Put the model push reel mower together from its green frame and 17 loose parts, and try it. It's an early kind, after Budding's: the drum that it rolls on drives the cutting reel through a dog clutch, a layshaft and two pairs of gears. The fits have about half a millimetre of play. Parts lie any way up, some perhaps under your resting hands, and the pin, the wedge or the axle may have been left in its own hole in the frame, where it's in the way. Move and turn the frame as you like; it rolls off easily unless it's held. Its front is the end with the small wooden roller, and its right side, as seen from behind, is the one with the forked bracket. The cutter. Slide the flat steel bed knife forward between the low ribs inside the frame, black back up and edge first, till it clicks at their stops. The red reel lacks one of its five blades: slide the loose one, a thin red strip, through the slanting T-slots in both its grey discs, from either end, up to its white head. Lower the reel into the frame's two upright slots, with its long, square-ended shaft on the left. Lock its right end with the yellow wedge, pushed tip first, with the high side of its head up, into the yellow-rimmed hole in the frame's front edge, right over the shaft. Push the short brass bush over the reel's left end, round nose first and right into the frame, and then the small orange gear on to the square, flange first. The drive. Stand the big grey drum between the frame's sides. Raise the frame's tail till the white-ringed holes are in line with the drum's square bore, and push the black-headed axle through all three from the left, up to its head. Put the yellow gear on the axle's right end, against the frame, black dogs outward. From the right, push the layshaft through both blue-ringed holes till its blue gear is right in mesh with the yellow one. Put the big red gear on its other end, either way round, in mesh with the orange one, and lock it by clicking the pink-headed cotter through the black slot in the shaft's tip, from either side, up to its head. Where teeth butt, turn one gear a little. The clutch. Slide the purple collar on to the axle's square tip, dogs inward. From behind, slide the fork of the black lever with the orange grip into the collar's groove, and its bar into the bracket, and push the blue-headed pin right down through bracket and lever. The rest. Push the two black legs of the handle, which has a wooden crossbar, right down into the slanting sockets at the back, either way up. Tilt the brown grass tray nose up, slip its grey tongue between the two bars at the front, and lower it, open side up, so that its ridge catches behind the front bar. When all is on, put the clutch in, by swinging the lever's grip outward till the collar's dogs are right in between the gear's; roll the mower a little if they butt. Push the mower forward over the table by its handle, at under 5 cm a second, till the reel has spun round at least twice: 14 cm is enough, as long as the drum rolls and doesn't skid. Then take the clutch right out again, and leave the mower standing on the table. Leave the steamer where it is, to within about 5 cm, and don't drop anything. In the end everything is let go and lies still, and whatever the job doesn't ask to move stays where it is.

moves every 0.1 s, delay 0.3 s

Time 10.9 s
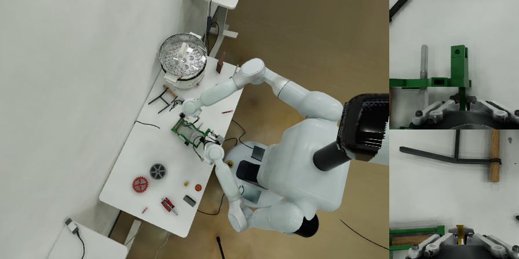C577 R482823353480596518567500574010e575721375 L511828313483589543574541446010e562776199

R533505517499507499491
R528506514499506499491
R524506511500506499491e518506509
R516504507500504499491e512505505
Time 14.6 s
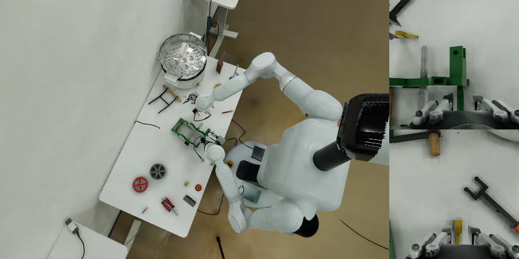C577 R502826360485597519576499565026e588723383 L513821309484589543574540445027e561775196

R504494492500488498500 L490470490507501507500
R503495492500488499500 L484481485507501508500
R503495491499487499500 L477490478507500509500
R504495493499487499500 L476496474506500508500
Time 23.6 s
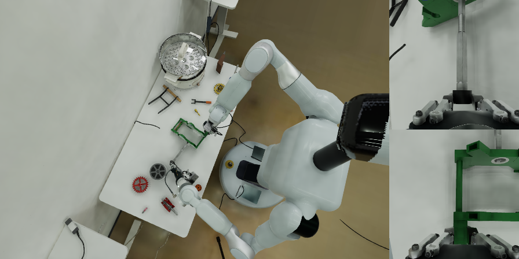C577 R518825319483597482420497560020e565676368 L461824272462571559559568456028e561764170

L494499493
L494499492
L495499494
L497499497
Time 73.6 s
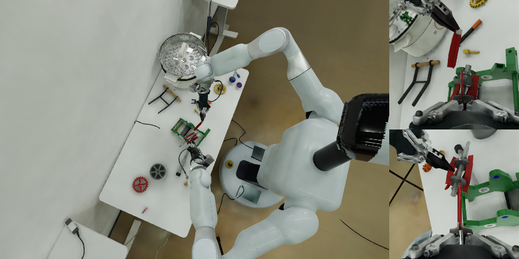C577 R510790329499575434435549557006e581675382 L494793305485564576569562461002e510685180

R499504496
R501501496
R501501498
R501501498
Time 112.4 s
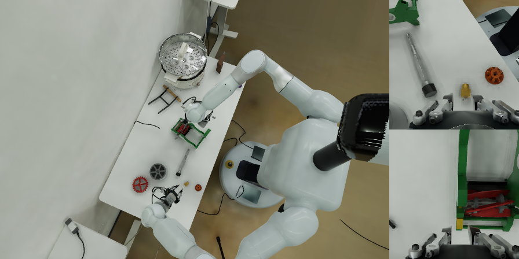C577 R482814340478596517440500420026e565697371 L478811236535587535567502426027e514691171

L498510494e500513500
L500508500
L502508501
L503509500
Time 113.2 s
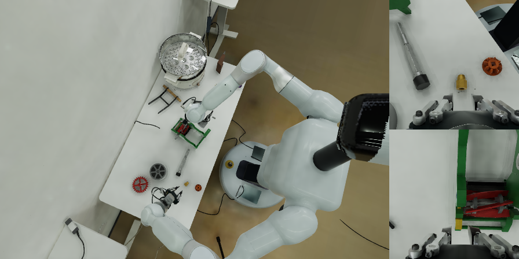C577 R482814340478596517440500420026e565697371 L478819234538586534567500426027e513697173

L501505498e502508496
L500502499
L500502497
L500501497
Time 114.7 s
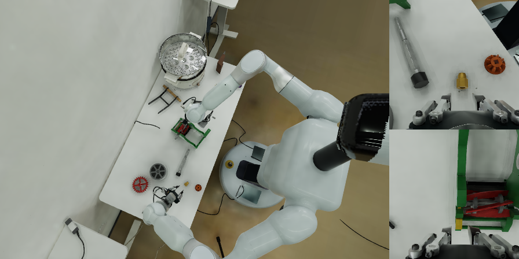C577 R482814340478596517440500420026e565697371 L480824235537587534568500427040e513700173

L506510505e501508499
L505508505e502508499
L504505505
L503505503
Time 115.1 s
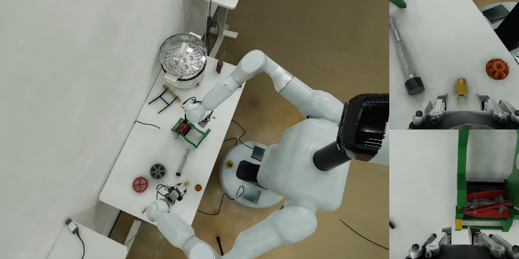C577 R482814340478596517440500420026e565697371 L483829237537587533568499427043e513703174

L503506504
L503506504
L502505504
L501503503
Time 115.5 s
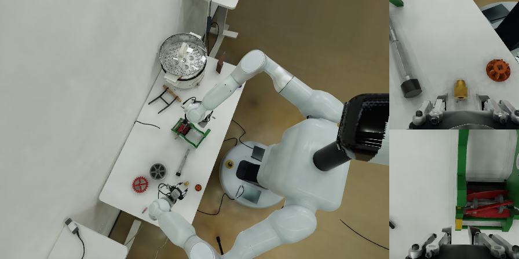C577 R482814340478596517440500420026e565697371 L484831238537586533568499427043e513705174

L501501502
hold
L500500502
L500500502
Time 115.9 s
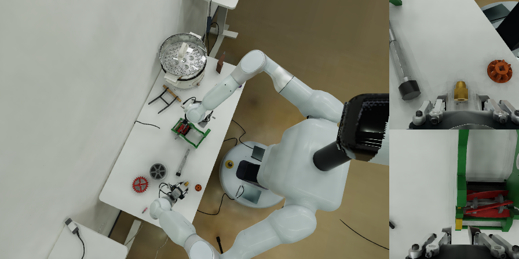C577 R482814340478596517440500420026e565697371 L485832239537586533568499427043e513706175

L500500502
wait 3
L500500501500499500460
L500500500500499500460
L501500500500500500470
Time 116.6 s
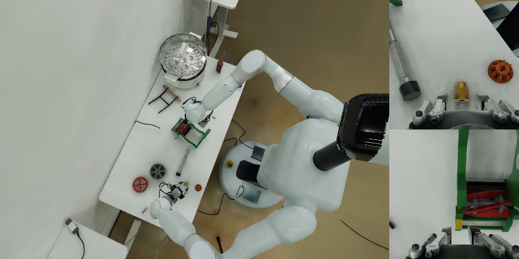C577 R482814340478596517440500420026e565697371 L485832239537587534568499427037e513706175

L501500500500500500481
L500500500500500500481
L500500499500500500481
hold
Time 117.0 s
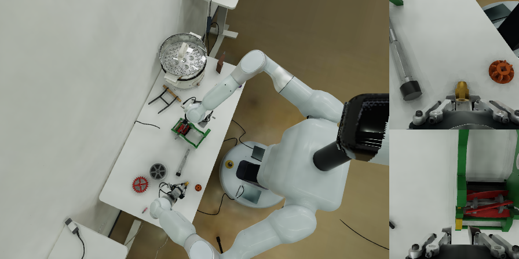C577 R482814340478596517440500420026e567696373 L485832239537586534568499427020e513704174

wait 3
R504485492492502501500 L499486501500500501490
R508470483484503501500 L498472503501499501490
R507463483482504501500 L493462516503498503490
R507465483482505501500 L490460526504498504490
R506473485484505501500 L488471534504498504490
R505480489487505501500 L486484535504498503490e496503507
R506484488488505500500 L488492536503499503490e494507511
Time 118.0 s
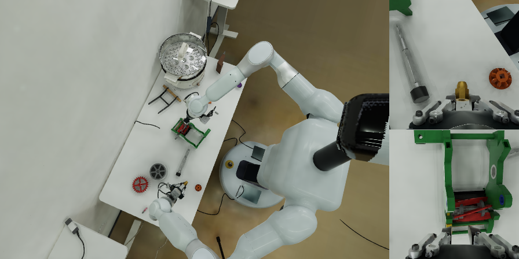C577 R486802332478597494436481425026e574694379 L483820243533587536570503429020e514700171

R504490492493502500500e511506508 L492496522
R504494493493503500500e511508507 L492498522502499502490
R506494488489505500500 L487499527502497502490
R507493488488506500500 L486498536503498502490
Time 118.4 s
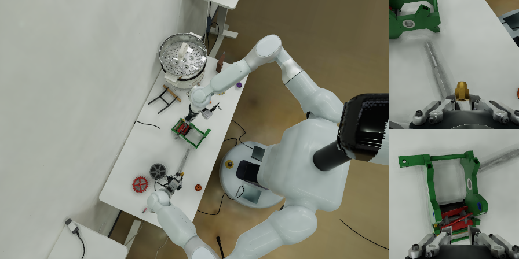C577 R488796328477595481432470433026e581694384 L478815256529587541571509430020e513700174

R504496494493504500500 L491499522
R504498493494504500500 L491500520501498502490
R505497489491506500500 L486501528502497503490
R508498488489507499500 L486499537503498503490
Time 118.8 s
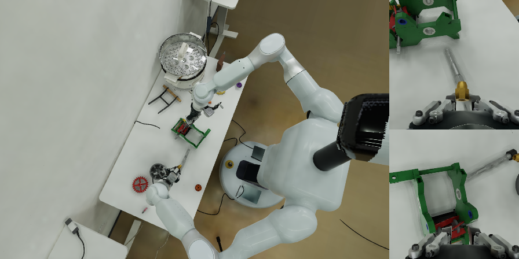C577 R490793324475592469428461443026e586697388 L473815267525586544573513433020e510702180

R505499494493505499500 L492500522
R504499494494505500500 L491501520501499501490e497510512
R505497490492507500500 L487502528502498502490e496513517
R508498489490509499500 L486501537503498503490
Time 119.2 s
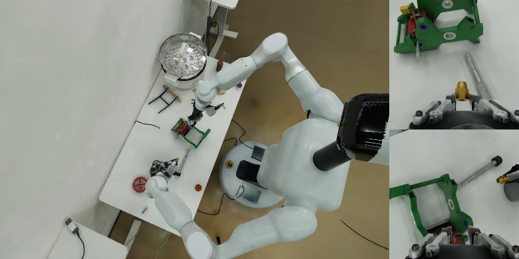C577 R492792320473588460423455454026e591699390 L469815277521586547574517435020e508704187

R505499494494505499500 L491501522
R506500494495506499500 L491504520502498501490
R505497490492509499500 L487508527502497502490
R508498490492509499500 L488509532502498503490
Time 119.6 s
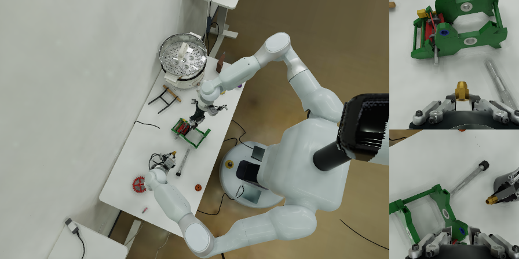C577 R494792317469583454419452466026e595701392 L464815288517585550575521437020e506707194

R509499491492512498500 L491517527503498503490
R511498488490515498500 L492526520503497502490
R512498488491517498500e521515505 L502523517
R513499489493518497500e519515504 L508514520501499501490
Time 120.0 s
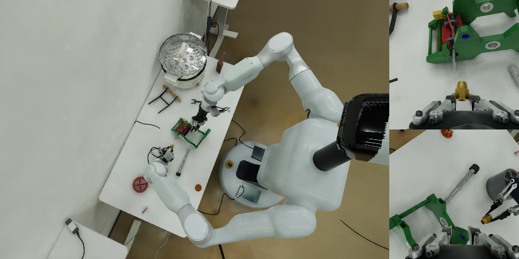C577 R496790313462578451414450486026e600704393 L460821299512583554576527441020e506712201

R514499488495517496500 L504505513
R514500489496517496500 L504502505
R513499490498517497500
R515501491500517496500
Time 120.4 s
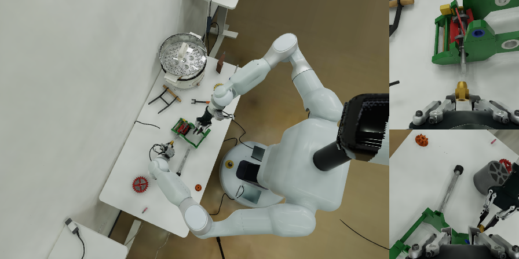C577 R500790310454576455412453511026e606708395 L461826304511583555576529442020e506715205

R516503490502517496500
R516506489503516495500
R518515487504515495500
R515522501511515495500e428426473
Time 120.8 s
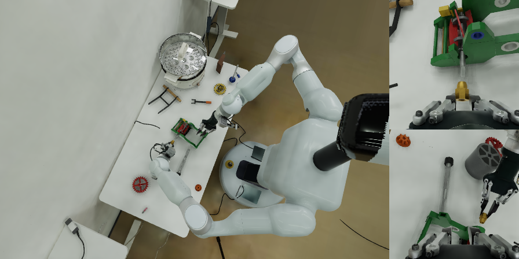C577 R506792308447579470417459538026e602704393 L461826304511583555576528442020e506716205

R518531504513513494500e432453465
R516532501512510494500e443481464
R513526496508506495500
R507521495505503497500
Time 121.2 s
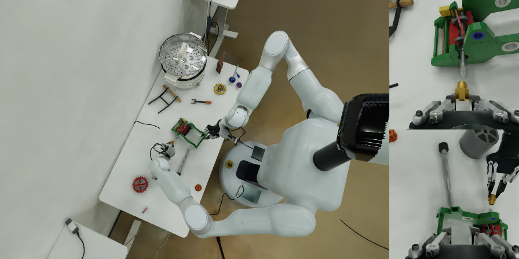C577 R512801308448585491425460553026e585693386 L461826305511583555577529442020e506716205

R506521497504503497500e476503480
R505519498504503498500e475497478
R502514499504502499500
R499511500
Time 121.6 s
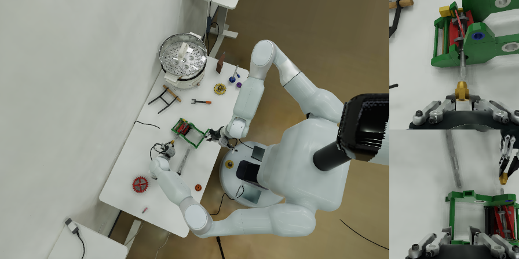C577 R515809307452588500427460555026e573692378 L461826305511583555577529442020e506716205

R498510500e486488484
R497509500e484482481
R496506502
R496506502
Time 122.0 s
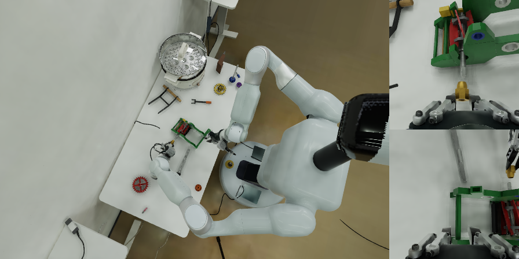C577 R515814306453588503428459557026e567691373 L461826305511583555577529442020e506716205

R496507501e488488484
R498506500e487484482
R498501502
R499500502
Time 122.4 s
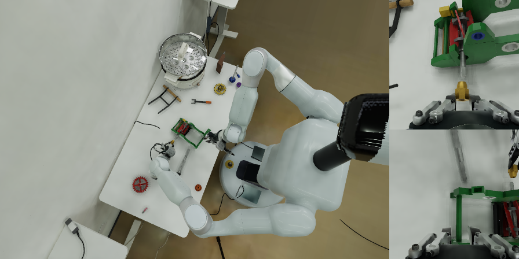C577 R513817306453588503428460556026e563688368 L461826305511583555576529442020e506716205

hold
hold
hold
hold
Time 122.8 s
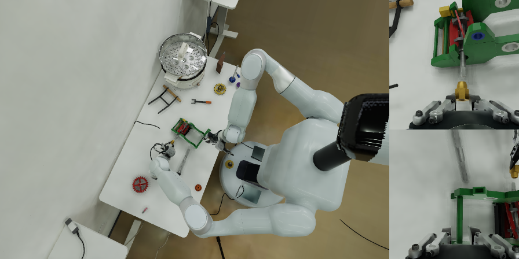C577 R512817307452588504428458555026e560686364 L461826305511583555576529442020e506716205

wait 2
R497508501
R494514502
R495514502500501499500
R496512501e494503492
R496510500e494502491
R496509500
R497508500
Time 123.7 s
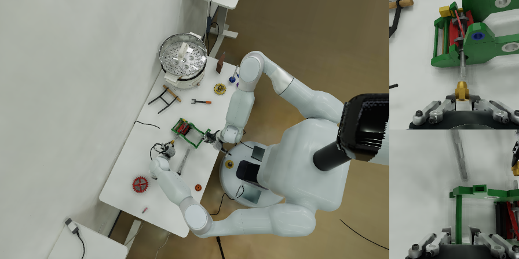C577 R510822308453588504428459556026e559687363 L461826305511583555576529442020e506716205

R498506500
R498506500
R497506499
R498506499
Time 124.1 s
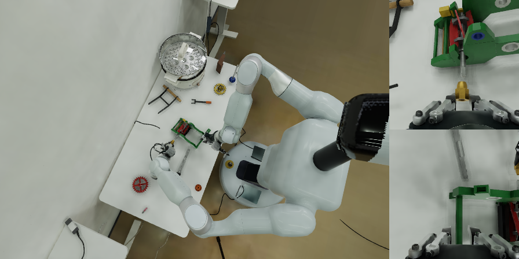C577 R509824308453588504428459556026e557688361 L461826305511583555576529442020e506716205

R499504499
hold
hold
hold
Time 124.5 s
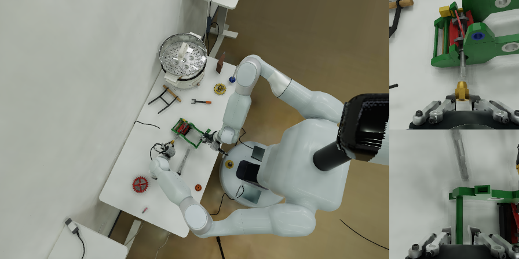C577 R508826308453588505428459556026e557690360 L461826305511583555576529442020e506716205

R501501499500499500474
R501500500500499500474
R500500500500500500485
R500500500500500500491
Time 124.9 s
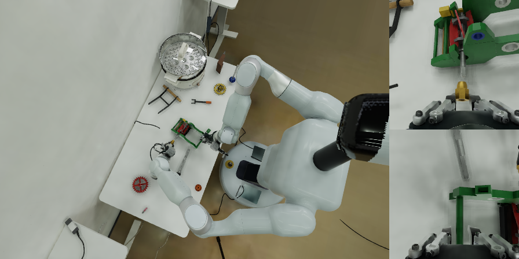C577 R508826308453588504428459556013e557690360 L461826305511583555576529442020e506716205

R500500500500500500491
R500500500500500500491
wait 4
L502503502501501498490
L504505504503501497490
L502504502503500498490
L500502500501500498490
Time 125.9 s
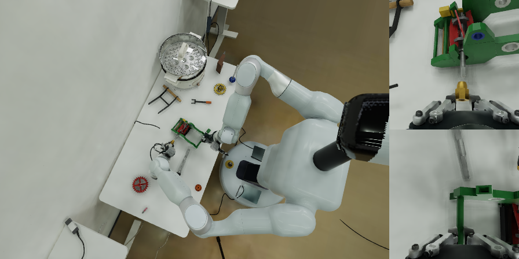C577 R508826308453588504428459555010e557690360 L462826306513582556576528442020e506717206

L501500503
L501500504
L502501503
L502500503
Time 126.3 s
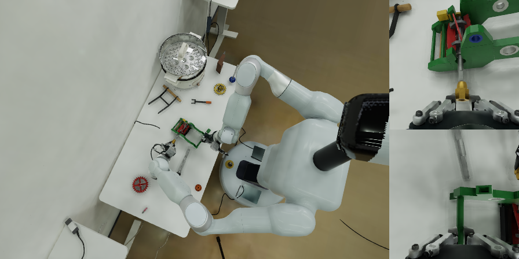C577 R508826308453588504428459555010e557690360 L463827307515581557577527442020e506718207

L504500505
L503500504
L502500502
L502499502
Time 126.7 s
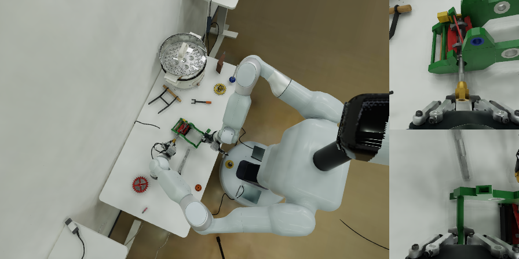C577 R508826308453588504428459555010e557690360 L464828308514581557577527442020e506719208

L502499502
L502500502
hold
L498500498
L498500498
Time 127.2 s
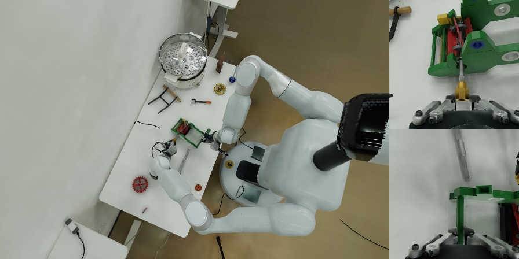C577 R508826308453588504428459555010e557690360 L465827309515581557577527442020e506719208

L499500498
hold
hold
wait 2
L502500503
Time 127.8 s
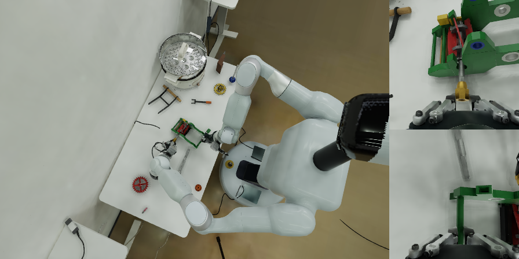C577 R508826308453588504428459555010e557690360 L465827309515581557577527442020e506719208

L505500507
L508500509
L509499511
L508498509
L506497506499500502490
L505496505498500502490
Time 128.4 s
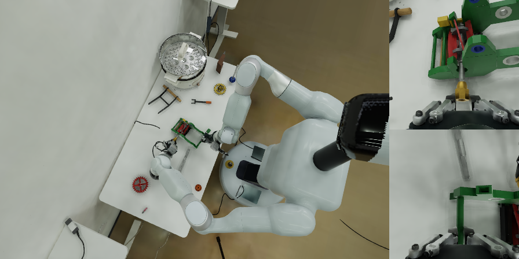C577 R508826308453588504428459555010e557690360 L466827311514581557577527442020e506718208

L505495504498500501490
L504497505
L505499505
L505500505
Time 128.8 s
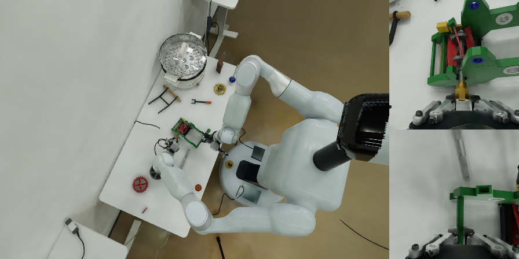C577 R508826308453588504428459555010e557690360 L468826312512582556577527442020e506717208

L505499506
L505499507
L506499508
L506500508
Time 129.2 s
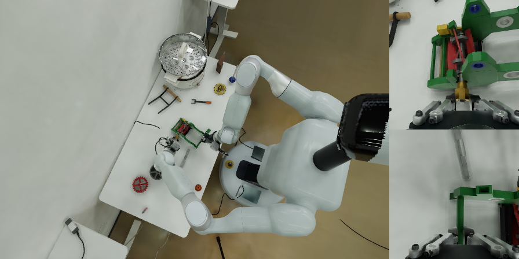C577 R508826308453588504428459555010e557690360 L469826313512582555577527443020e506717209

L507500508
L506500507
L506500506
L506500505
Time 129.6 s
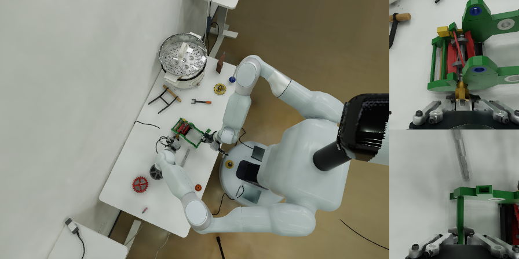C577 R508826308453588504428459555010e557690360 L469826315511582555577528443020e506717209

L505500504
L505500504
L504500503
L501501500
hold
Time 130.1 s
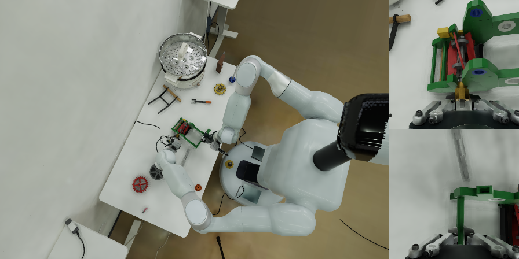C577 R508826308453588504428459555010e557690360 L470826316512582555577528442020e506717210

L501500500500500500518
L501501500500500500518
L501501500500500500515
L497500499500500501505
L497499499
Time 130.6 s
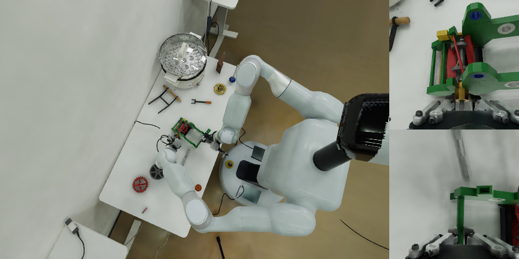C577 R508826308453588504428459555010e557690360 L472826317513582555577527442034e506717210

L498499499
L498499499
L496492494
L495486490
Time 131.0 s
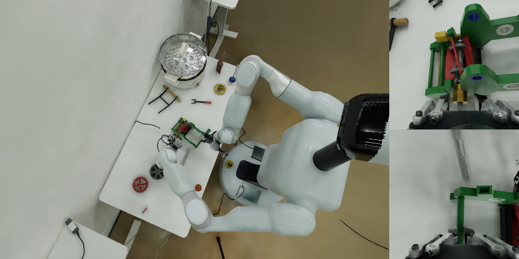C577 R508826308453588504428459555010e557690360 L471826316512582556576528442037e506716208

L498482480500497499500
L505482473501494499500
L511490468503492498500
L518498470504491497500
L521503469503490497500
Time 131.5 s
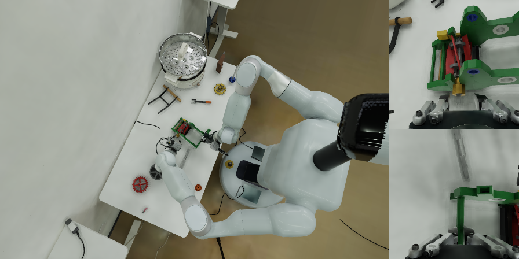C577 R508826308453588504428459555010e557690360 L470820309509582556579528446037e506713200

L517502481502495498500
L516501481503495498500e513506472
L515501476504492498500e518507464
L518505465503490496500
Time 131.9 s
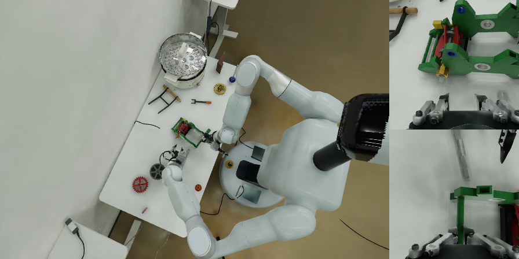C577 R508826308453588504428459555010e557690360 L475820296505580560586528457037e511712183

L514502481502494497500
L514501482503494498500
L515500475504492498500
L519505465504490496500
